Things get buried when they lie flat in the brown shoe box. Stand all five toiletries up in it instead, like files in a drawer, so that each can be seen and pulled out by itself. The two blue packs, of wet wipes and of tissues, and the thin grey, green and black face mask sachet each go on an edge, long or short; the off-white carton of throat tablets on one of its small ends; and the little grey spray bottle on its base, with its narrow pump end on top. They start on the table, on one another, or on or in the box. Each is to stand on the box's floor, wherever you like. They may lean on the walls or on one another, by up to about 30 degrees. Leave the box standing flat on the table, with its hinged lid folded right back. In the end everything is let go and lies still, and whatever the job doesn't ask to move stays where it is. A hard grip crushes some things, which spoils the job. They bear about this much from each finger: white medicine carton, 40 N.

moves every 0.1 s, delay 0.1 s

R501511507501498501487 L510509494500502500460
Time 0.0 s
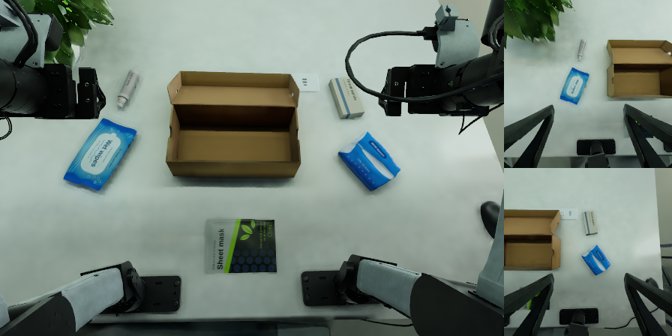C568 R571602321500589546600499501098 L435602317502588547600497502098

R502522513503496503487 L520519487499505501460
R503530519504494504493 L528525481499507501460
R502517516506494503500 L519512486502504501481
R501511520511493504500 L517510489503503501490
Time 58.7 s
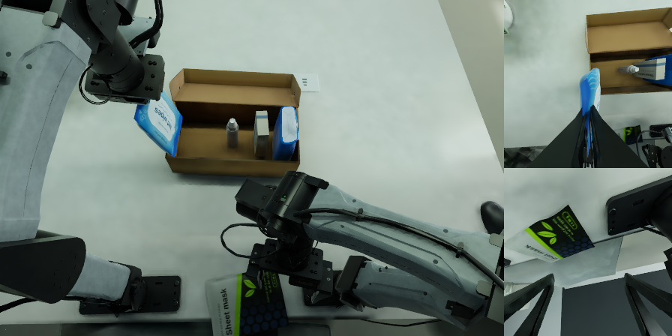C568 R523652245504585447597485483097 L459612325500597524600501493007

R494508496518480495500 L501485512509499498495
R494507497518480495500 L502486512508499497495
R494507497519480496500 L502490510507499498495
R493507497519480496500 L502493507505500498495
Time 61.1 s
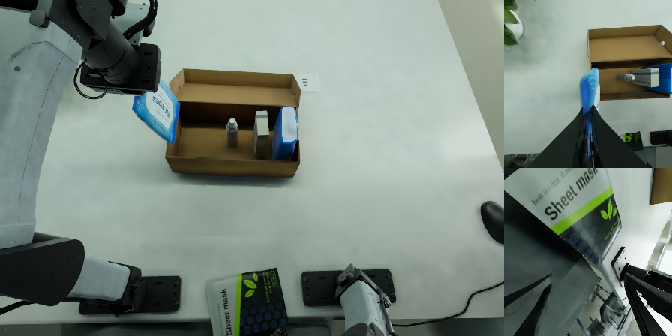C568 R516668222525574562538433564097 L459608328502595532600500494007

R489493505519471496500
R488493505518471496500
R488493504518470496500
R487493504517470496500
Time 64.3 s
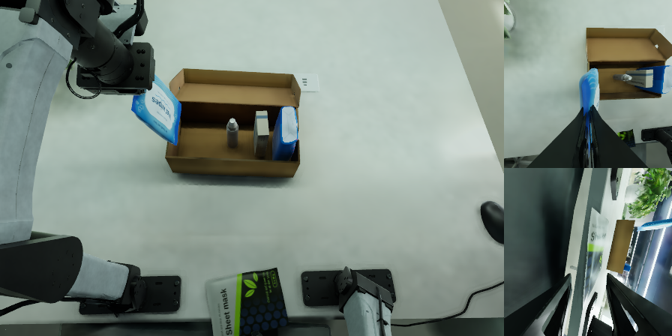C568 R510674228472542587483409538036 L459612328510595529600491497006

R489503505495498503500 L509534510493500495495
R491500497494497504500 L508536514494500496495
R493499496494498504500 L507539515493500497495
R494499496495498504500 L505527512495499497495
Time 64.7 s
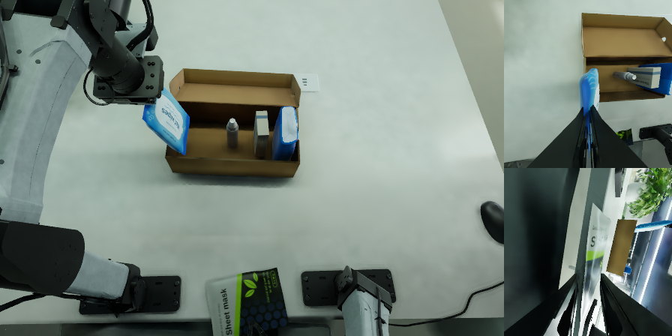C568 R509675230472542586482409538032 L461623330512597521599488497006

R495499497495499504500 L505524511496499498495
R496499498496499503500 L504522509497499498495
R498499499 L504523507496499498495
L504524506495499498495
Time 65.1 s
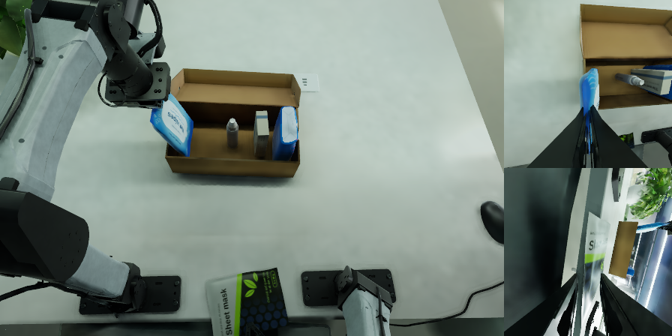C568 R507674229469545584484411542032 L461629333513597518599488497006

L504521505495499498495
L504517504495499498495
L503514503496499498495
L503511501496499498495
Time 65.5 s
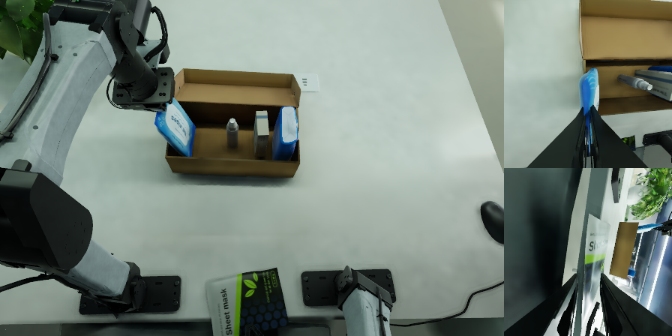C568 R507674229469545584485411542032 L462634335513598516599487497006

L503511500496499498495
L503512500495500498495
L503514500495500498495
L502514499495499498495
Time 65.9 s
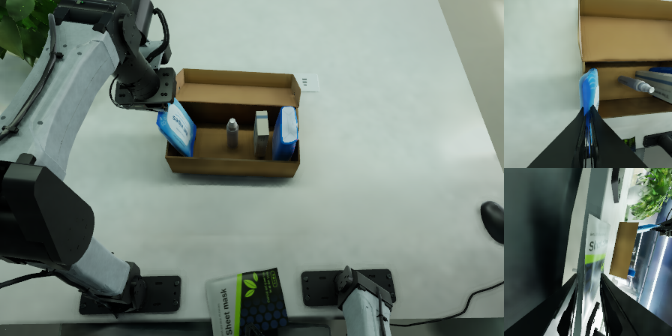C568 R507674229469545584485411542032 L462636335513598515599487497006

L502511498496499498495
L502507498496499498495
L502506498496499499495
L501505498496499499495
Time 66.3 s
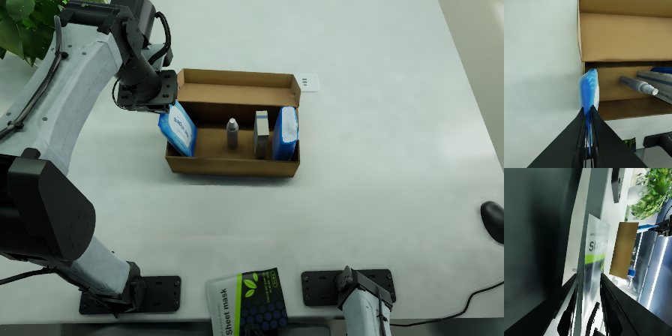C568 R507674229469545584485411542032 L462638336514598514599487497006

L501505498496499499495
L501503497497499499495
L501500497
L500498497
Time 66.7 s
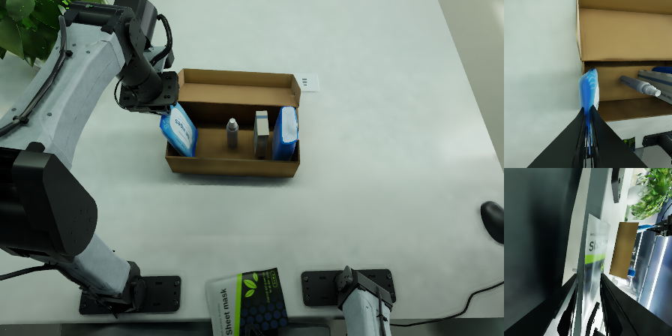C568 R507674229469545584485411542032 L463639335514598512599486498006

L500498498
hold
hold
L500498501
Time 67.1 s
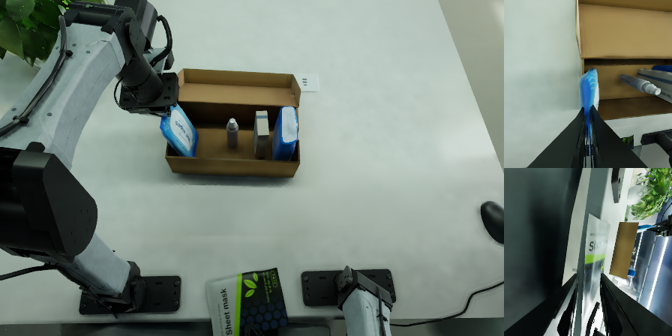C568 R507674229469545584485411542032 L463639334514598510599486499006

L500498502
L500498502
hold
hold
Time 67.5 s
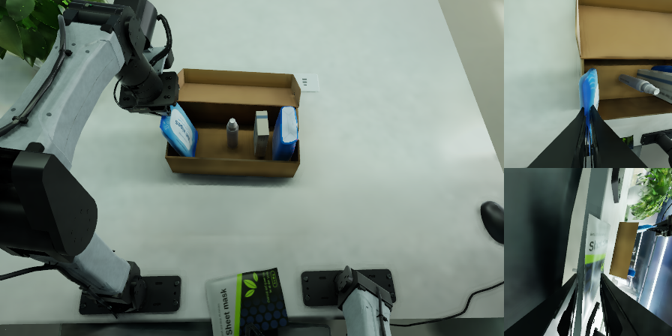C568 R507674229469545584485411542032 L463639335514598511599486499006

hold
hold
R500501500501500500495 L499501500500501500527
R500502500501500500495 L499501500500500500527
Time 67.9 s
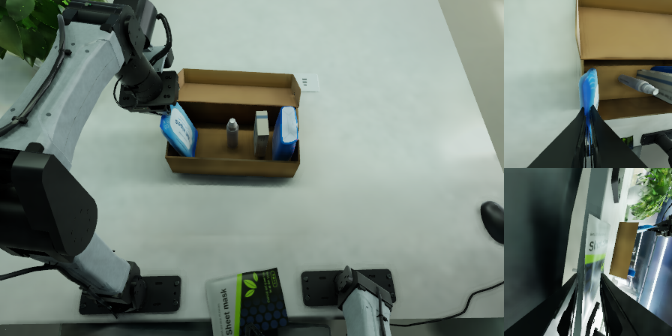C568 R507674229469545584485411542030 L463639335515598511599485499012

R500503500500500500490 L499501500500500500520
R500503500500500500490 L499502499
R500503500500500500490 L497491498
R500503500500500500490 L496481497
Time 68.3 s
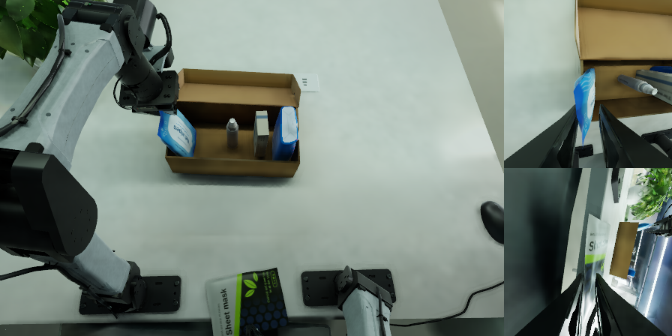C568 R507674229469545584485411542017 L463638335515598511599485499032

R500503500500500500491 L495471495
R500503500500500500493 L494469492
R500493500500500500495 L489469486501500500500
R500483500500500500495 L484469481504499499500
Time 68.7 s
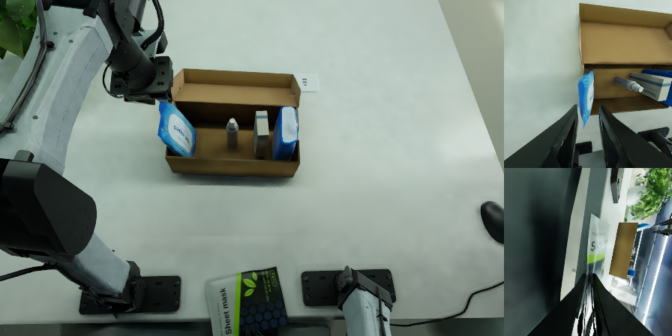C568 R507674229468544584485410541009 L461628336515598516599485500032

R500472507495501498495 L471465473510498499500
R499462514490502497495 L461458467517497499500
R498458531485501495495 L455457462519498503500
R498461544483500493495 L454460465519499507500
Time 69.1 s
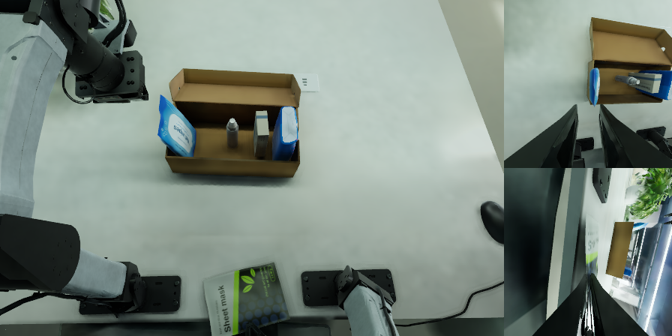C568 R506663234470550581486414549004 L449615327514594531599484505032

R498467552481498491500 L456464471517502512500
R495472550479496491500 L456468472513503515500
R492476541481493492500 L470483481507504513500
R490480532483491493500 L485493489502505509500
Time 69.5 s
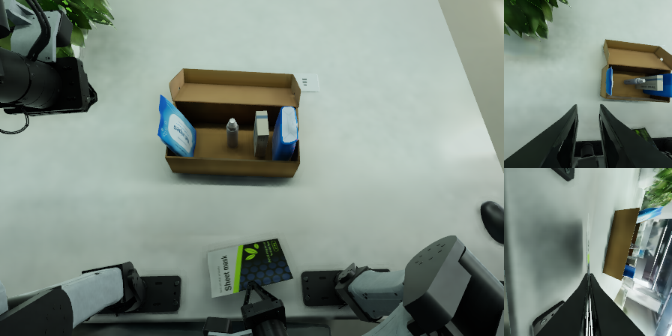C568 R507651254478567570487426566003 L436602318503588547600493506032

R489483527484490493505 L496499497500505505500
R488484526483491494500 L498501500500503504500
R486480525482492497500 L498500501500502503500
R481474524481492501500 L498500501500502503500
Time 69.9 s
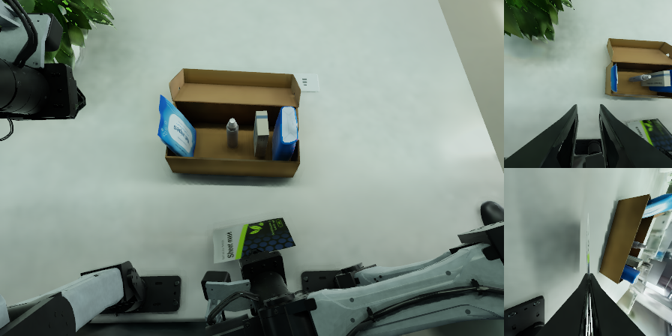C568 R509646266486579560481439577003 L435602317503588547600496503032

R477470523481493504500
R477469524482494505500
R478469524482494506500
R480470525483495506500
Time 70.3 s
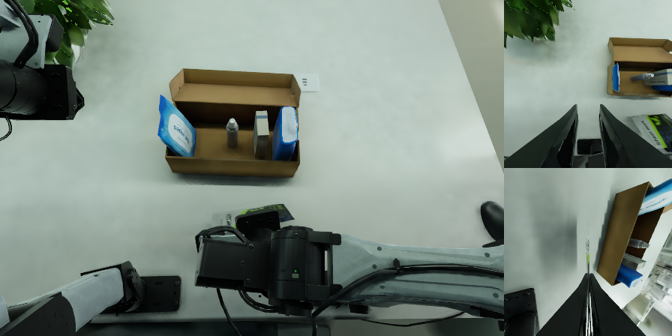C568 R506637277487588546486453587003 L435602316501589546600498501032

R481472526483497505500
R481471527483498506500
R481471528485499507500
R483471529486500507500
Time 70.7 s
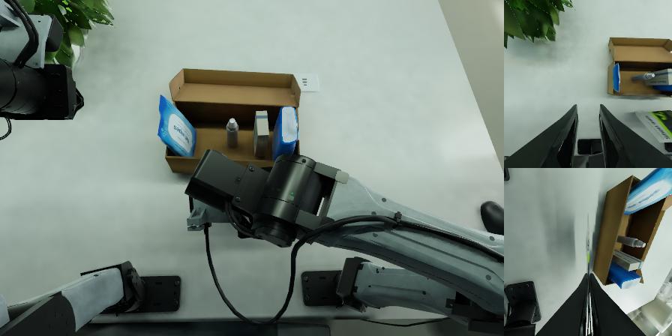C568 R504630288490594532492467594003 L434602317501589546600498501032

R484472529487501507500
R484476532489503508500
R484480533490503508500
R485484530492503507500
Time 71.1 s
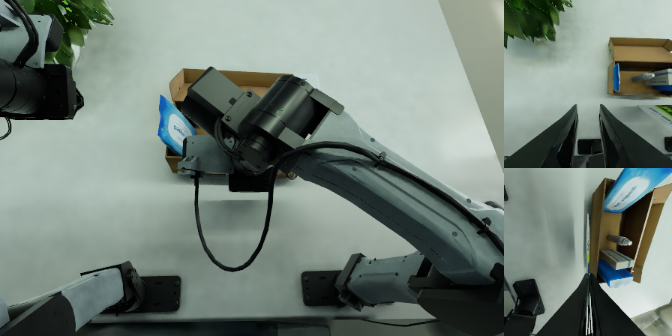C568 R502623300490597522501478597003 L434602317501589546600498501032

R485487524494501507500
R486493519497499506500
R487497517498497506500
R487498517499497506500
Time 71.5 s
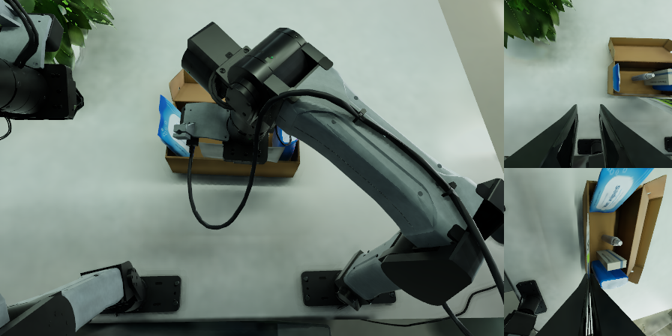C568 R501622307491598517505483598003 L434602317501589546600498501032

R486498518501497507500
R485496516502497507500
R484495515502497508500
R484495516502497508500
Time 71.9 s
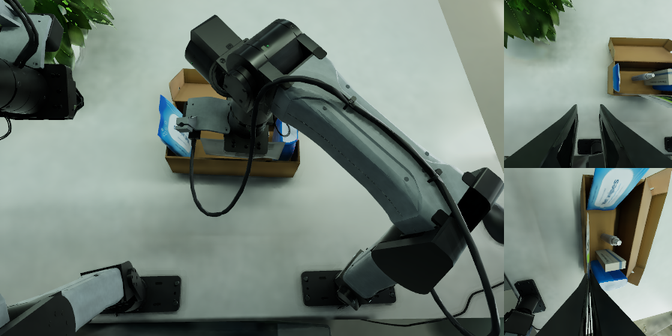C568 R501623310492598516505485599003 L434602317501589546600498501032

R484496517502497508500
R484496517502497507500
R483494515503497507500
R483493512503497508500
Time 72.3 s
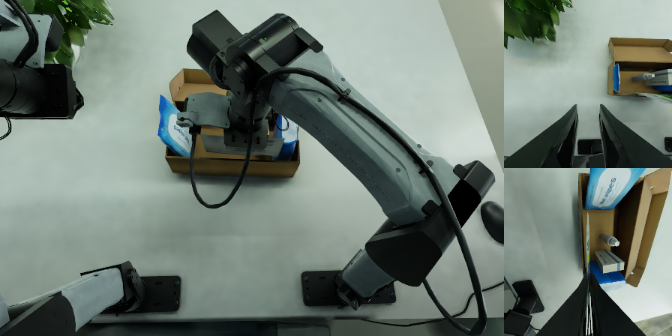C568 R501624313492599515505486599003 L434602317501589547600498501032

R485493509503497508500
R485493509503497508500
R485493509503497508500
R485493509503497508500
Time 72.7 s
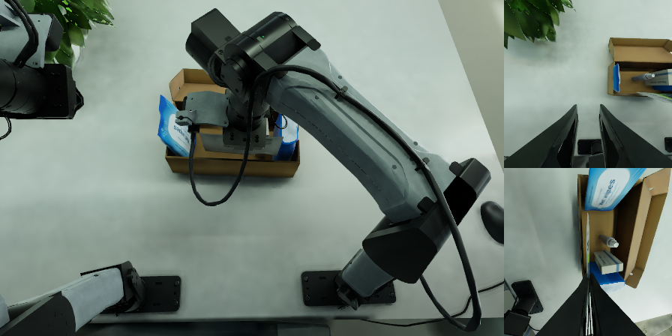C568 R501624313491599514505486599003 L434602317501588547600498501032

R487493508503498507500
R490495506503499505500
R494498504
R497500502
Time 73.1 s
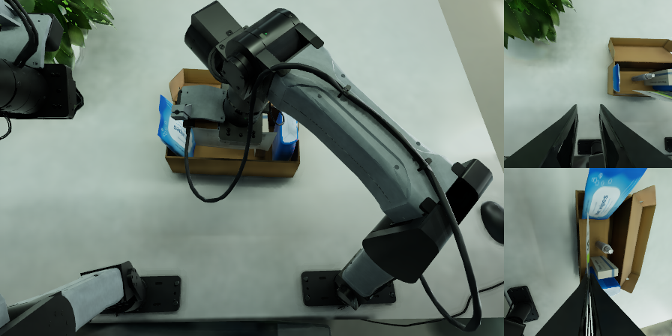C568 R497622315485597517504484599003 L434602317501588547600498501032

R499500500
hold
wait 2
R501514500
R501527501
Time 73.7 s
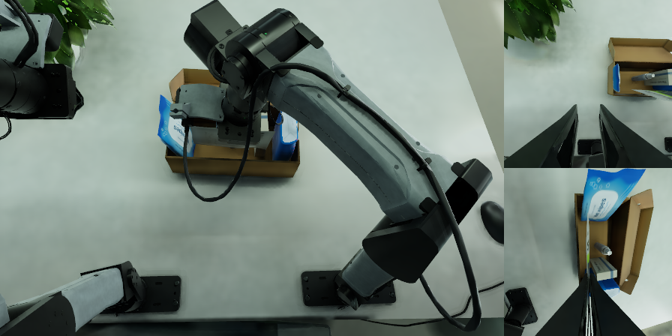C568 R497622315484597517504483598003 L434602317501588547600498501032

R501539502
R502539502501499500500
R500531505503499502500
R499524506504499503500
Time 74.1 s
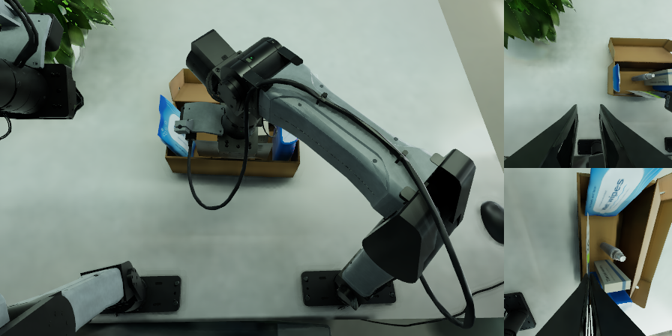C568 R497638315488598513503487599003 L434602317501588547600498501032

R499517506505500503500
R500512505505500503500
R501510503504500502500
R502508502503500502500
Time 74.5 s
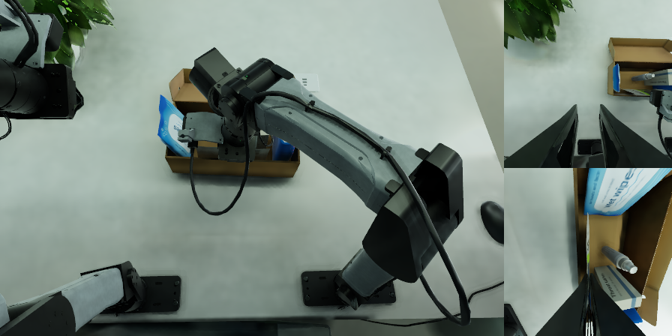C568 R497645316487598515503486599003 L434602317501588547600498501032

R503506502503500502500
R504503500
R504505500
R504508501
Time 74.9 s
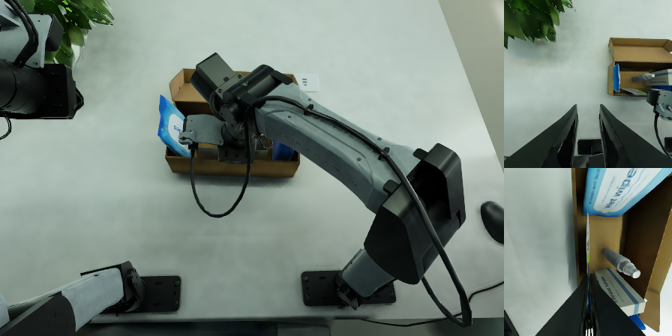C568 R496646316486598516503484599003 L434602317501588547600498501032

R504511501
R503512501
R504512501
R505511501
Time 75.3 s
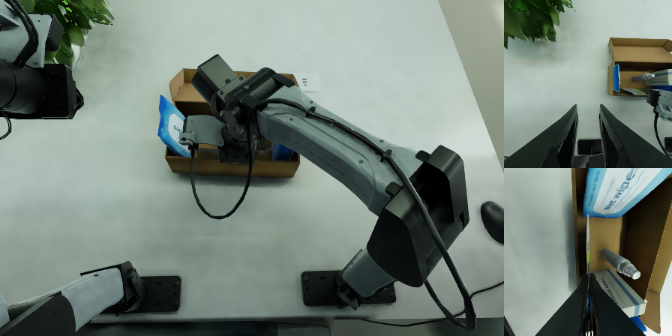C568 R496646316484597517503484599003 L434602317501588547600498501032

R506510501
R507510500
R507510500
R507510500
R507510500
R507510500
R505506500500500498519
R502502499500500499519
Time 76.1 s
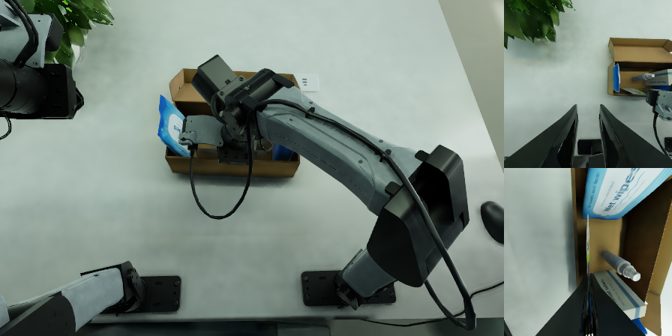C568 R495646317483597517503483599008 L434602317501588547600498501032

R503502498499500498512
R504502498
R505493496
R507483494
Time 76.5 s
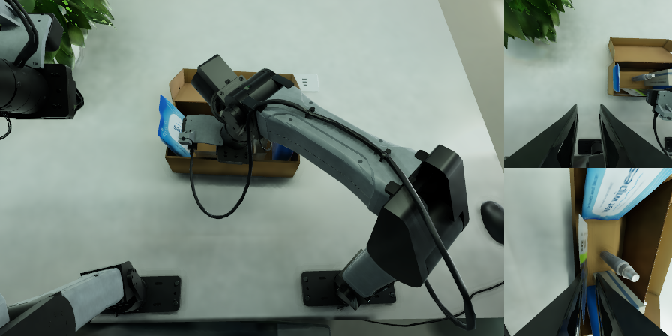C568 R495646317483597517503483599021 L434602317501588547600498501032

R508474492
R510470490
R522467489499508500500
R534465490499516502500
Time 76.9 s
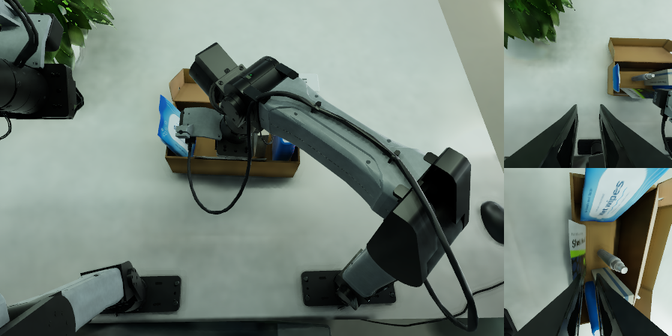C568 R495639317483597518503483598021 L434602317501588547600498501032

R544464492500521503500
R548465493501523504500
R540473493500519504500
R539478493500519503500
